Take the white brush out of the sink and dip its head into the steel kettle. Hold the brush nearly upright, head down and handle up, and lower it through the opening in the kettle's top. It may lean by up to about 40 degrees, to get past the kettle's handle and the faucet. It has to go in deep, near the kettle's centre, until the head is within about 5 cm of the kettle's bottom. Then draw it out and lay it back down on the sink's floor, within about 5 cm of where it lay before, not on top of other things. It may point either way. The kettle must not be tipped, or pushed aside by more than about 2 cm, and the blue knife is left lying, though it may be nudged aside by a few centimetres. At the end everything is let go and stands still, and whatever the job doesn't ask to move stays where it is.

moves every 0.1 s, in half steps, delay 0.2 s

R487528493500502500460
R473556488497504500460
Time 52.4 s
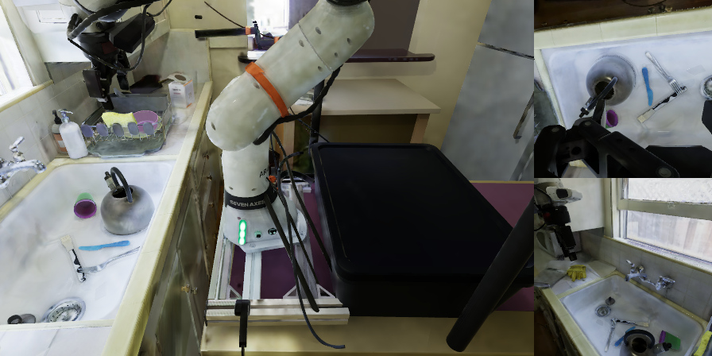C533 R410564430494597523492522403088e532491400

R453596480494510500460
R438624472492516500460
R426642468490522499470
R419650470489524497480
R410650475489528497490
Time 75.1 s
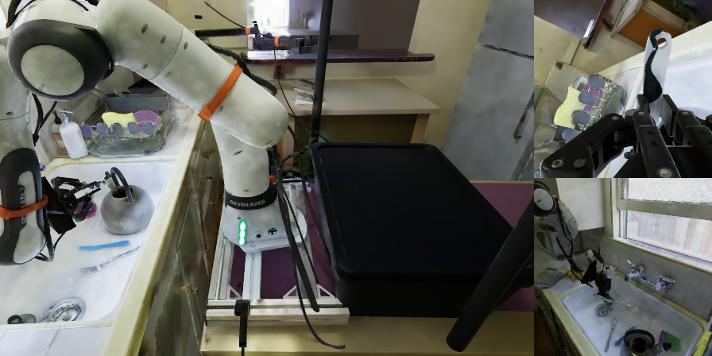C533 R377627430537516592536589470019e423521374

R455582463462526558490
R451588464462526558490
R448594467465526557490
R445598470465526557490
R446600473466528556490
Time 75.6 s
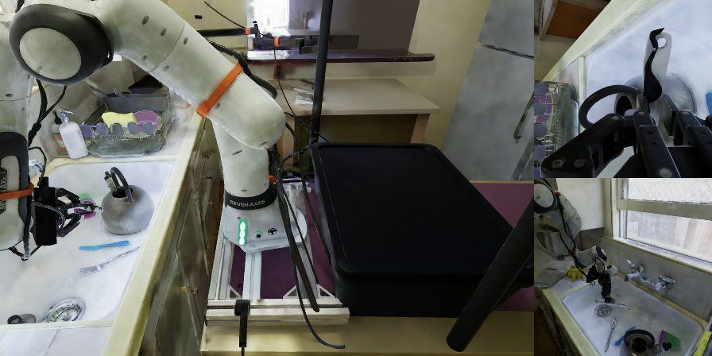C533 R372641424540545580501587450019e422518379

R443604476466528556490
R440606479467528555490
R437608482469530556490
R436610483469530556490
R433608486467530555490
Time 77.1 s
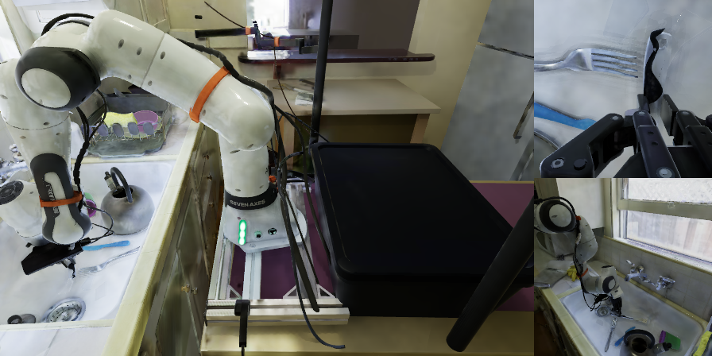C533 R345690415494596526416509446019e411533394

R475522503496498507490
R473512502497496506490
R473506502497496506490
R475506501497496506490
R476506502499496504490
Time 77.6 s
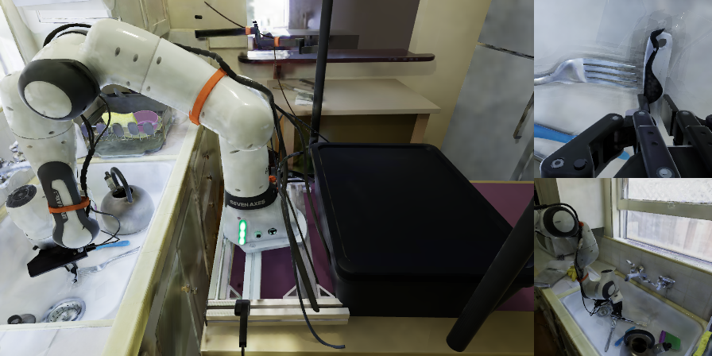C533 R345695416490597523415503448018e409538395

R482508505
R489508503
R493506502
hold
hold
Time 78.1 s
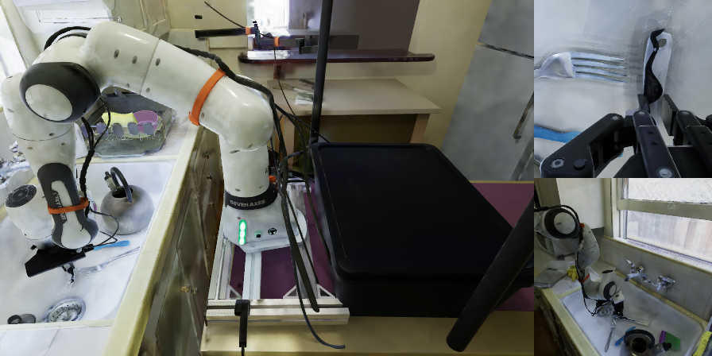C533 R342696416487597522415501448018e409539396

R501496499
R503496497
R503496497
R503496497
R504496498
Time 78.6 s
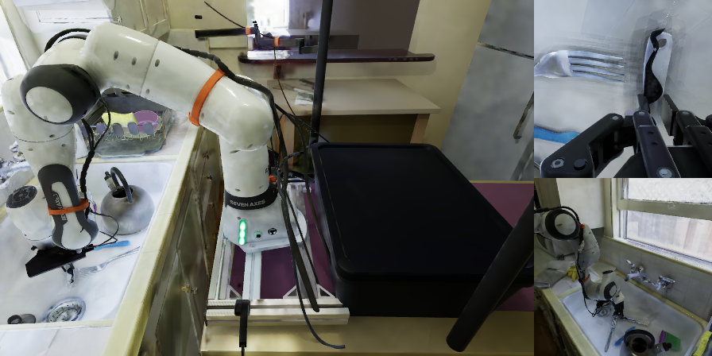C533 R341696416487597522415501447018e409540396

R503496500
R503496500
R503496500
R503496500
R503496500
R503496500
R503496500
R503496500
R503496500
R503496500
R504498501
R506498500
R506500500
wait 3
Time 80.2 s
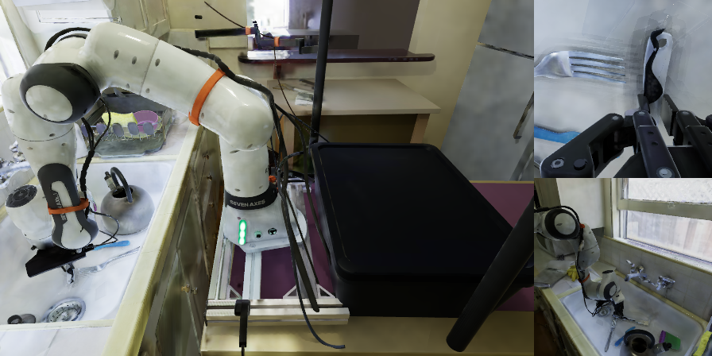C533 R342696416487597522415501447018e409539396

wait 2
R499506499
R499514499
R499518499
R499522499
R499522501500500500514
R497520503500500500512
R497520503500500500512
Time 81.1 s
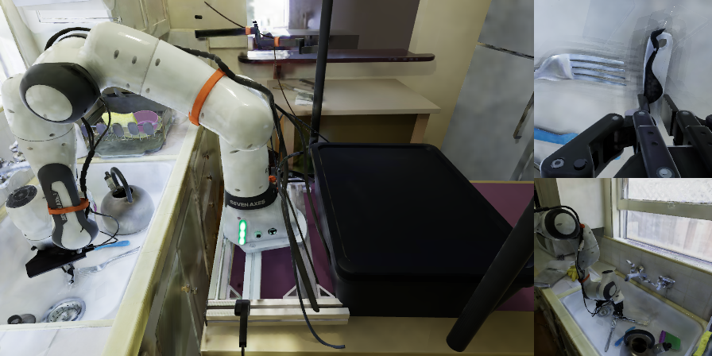C533 R342696415487597522416501446018e409539396

R496518502
R496518502
R496518502
R494518503
R493514502
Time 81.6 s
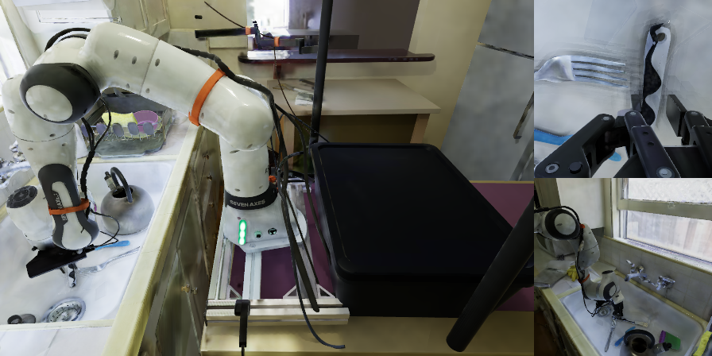C533 R342697415488597522416501446030e409540396

R489510500
R490506499
R493502499
R496470499
R499438499
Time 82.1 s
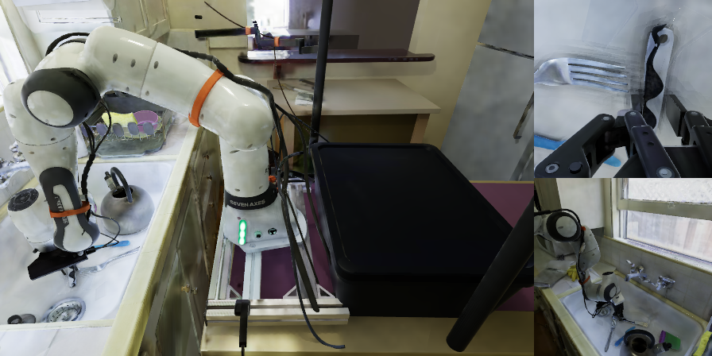C533 R342699416488597522416501446030e408541396

R508394491
R521356484
R540330478
R549362480503502494500
R562362476501502493500
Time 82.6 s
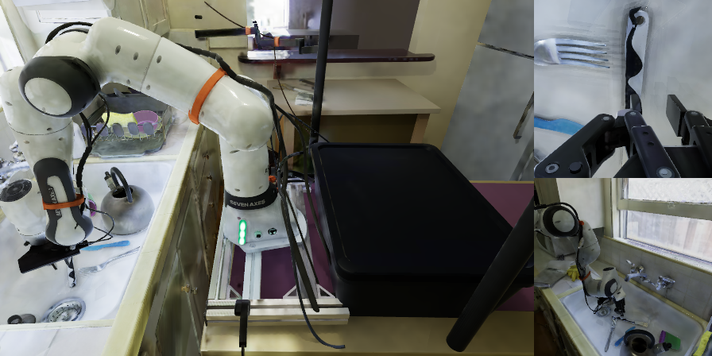C533 R337689415484597521416498446030e410535396

R562388481501502493540
R558402486503502494540
R551428493503502494540
R544452497503502494540
R540470502503500494537
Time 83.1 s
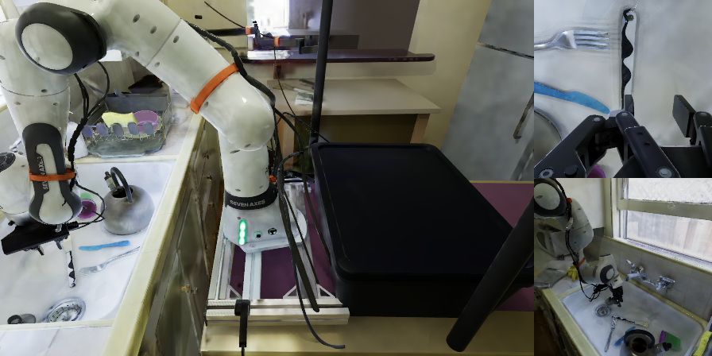C533 R340670411485597521416498446047e418518396

R534480505503500494527
R531482505504500496518
R527480504503502497509
R523480502
R517484500
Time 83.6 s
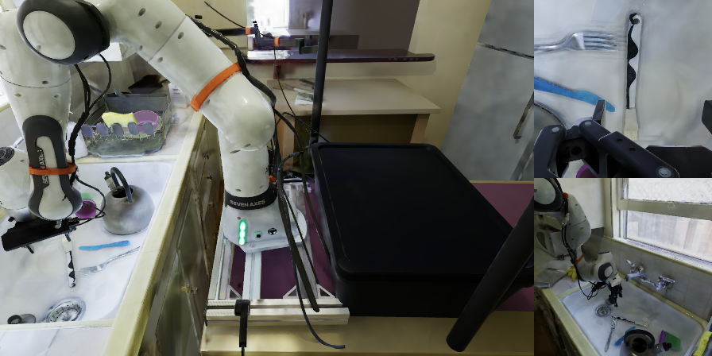C533 R342667411486597521416499446088e420515396

R510488498
R503496500
hold
R496504502
R496506502
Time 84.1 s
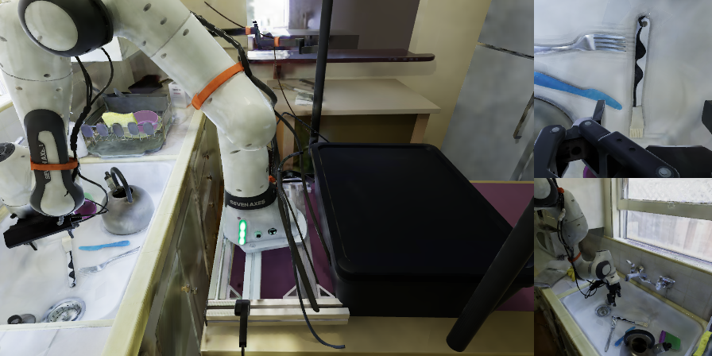C533 R346664411487597522416501446088e422511395

R496506499
R496506499
R496506499
R496506499
R496506499
R496506499
R496506499
R496506499
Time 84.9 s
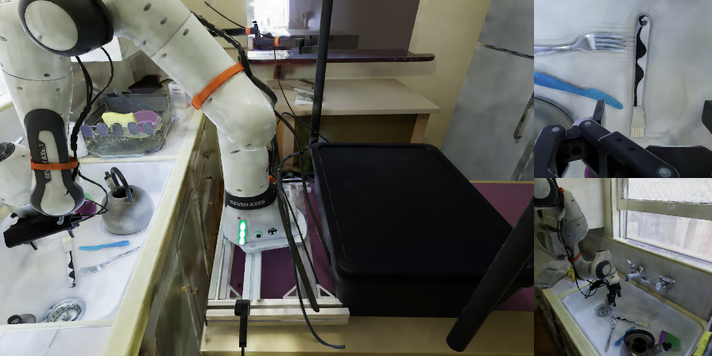C533 R346664411487597522415501447088e422511395

R496504499
R493502499
R493502499
R494500497
hold
hold
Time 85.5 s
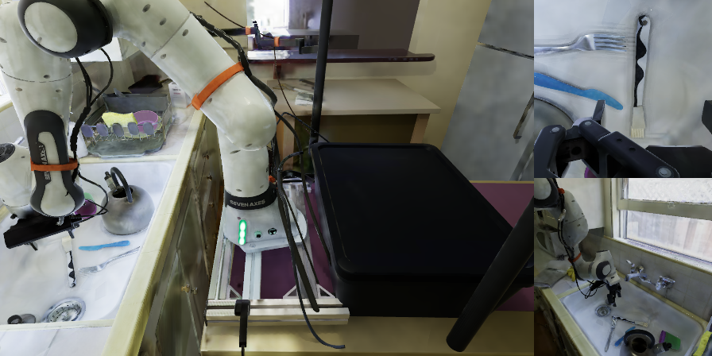C533 R346665411487597522415501447088e422512395

hold
hold
hold
hold
hold
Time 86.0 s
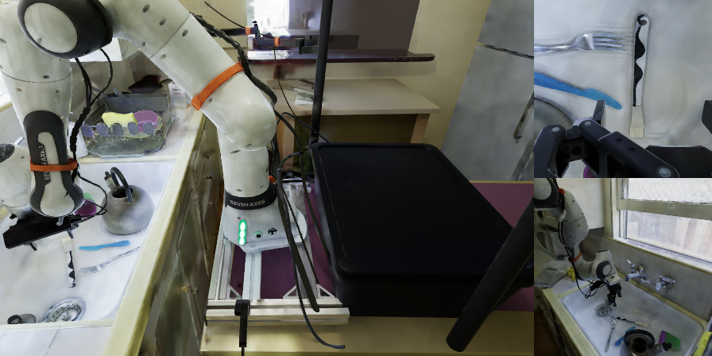C533 R345665411487597522415501447088e422512395

hold
hold
hold
hold
hold
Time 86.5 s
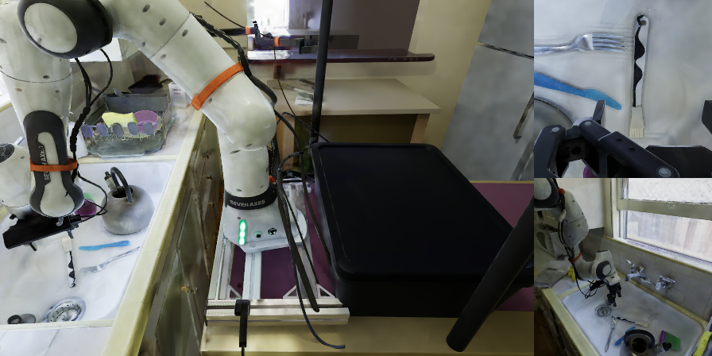C533 R345665411487597522415501447088e422512395

hold
hold
hold
hold
hold
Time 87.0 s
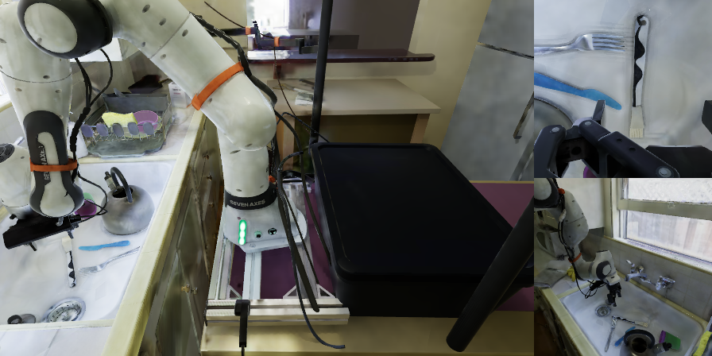C533 R345665411487597522415501447088e422512395

done
